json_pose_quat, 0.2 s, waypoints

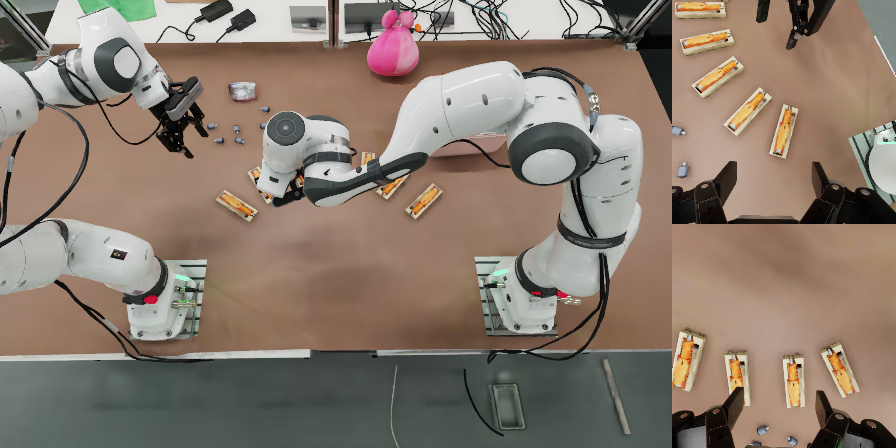R 248 168 177, 20 17 -96, -44 90 7, 71. L 327 386 249, -25 -29 -92, -93 33 15, 74. Camera -233 21 1052, 38 -1 -93, -2 -100 0
{"right": {"position": [0.248, 0.168, 0.177], "rotation": [0.118, -0.220, 0.966, 0.063], "gripper": 0.071}, "left": {"position": [0.327, 0.386, 0.249], "rotation": [0.189, 0.575, -0.795, 0.044], "gripper": 0.074}}

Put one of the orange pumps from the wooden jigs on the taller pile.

{"right": {"position": [0.225, 0.257, 0.108], "rotation": [0.141, -0.416, 0.895, 0.076], "gripper": 0.070}, "left": {"position": [0.287, 0.363, 0.183], "rotation": [0.203, 0.477, -0.849, 0.098]}}
